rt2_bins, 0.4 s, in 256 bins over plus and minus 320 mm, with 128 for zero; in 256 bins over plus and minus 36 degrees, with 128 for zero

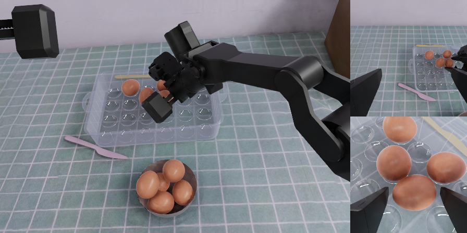R 523 100 33, 42 50 -75, 77 -63 1, 64. L 362 290 313, 77 1 -64, 1 -100 0, 86. Camera -1 30 534, 67 7 -74, 1 -100 -8

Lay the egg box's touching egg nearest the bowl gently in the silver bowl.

0 129 129 128 128 129 128 80 128 128 128 128 128 128 1
